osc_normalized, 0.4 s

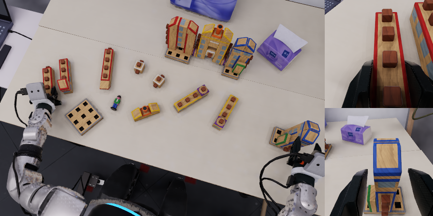R 408 -347 153, 96 3 -28, 3 -100 -1, 48. L 254 482 22, 70 51 -50, 59 -81 -1, 31. Camera 137 -22 857, 26 12 -96, 43 -90 0

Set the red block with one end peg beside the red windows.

[0.000, 0.000, 0.000, 0.000, 0.000, 0.000, -0.20, 0.000, -0.005, 0.054, 0.000, -0.004, -0.001, 1.00]
